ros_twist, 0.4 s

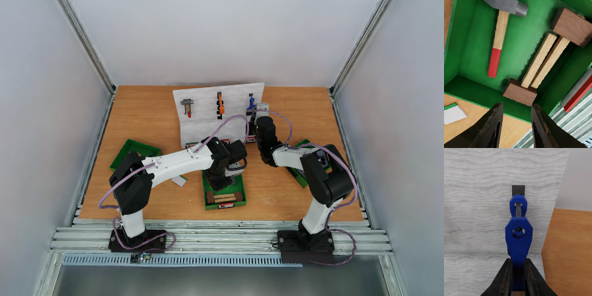R 466 -132 154, 95 12 -28, 12 -99 -1, 11. L 181 19 105, 0 0 -100, -84 -54 0, 27. Camera -156 5 951, 50 0 -86, 0 -100 1

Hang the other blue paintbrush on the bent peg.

right_twist: {linear: {x: 0.059, y: 0.009, z: 0.022}, angular: {x: 0.08, y: -0.63, z: 0.00}}
right_gripper: {position: 0.000}
left_twist: {linear: {x: 0.000, y: 0.000, z: 0.000}, angular: {x: 0.00, y: 0.00, z: 0.00}}
left_gripper: {position: 0.026}
